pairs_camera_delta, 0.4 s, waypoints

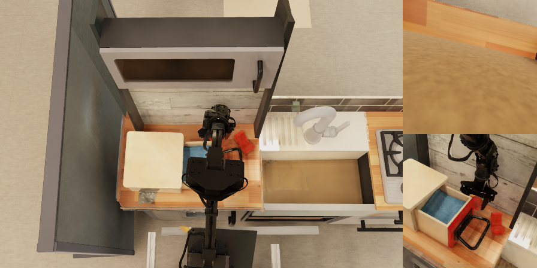R 40 6 1063, -3 35 94, 98 -19 10, 44. Camera 1062, -2 -31 -95

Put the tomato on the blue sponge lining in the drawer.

position x=-9 y=-22 z=-44 rotation rx=+12.2 ry=-19.0 rz=-10.6 grip=-44
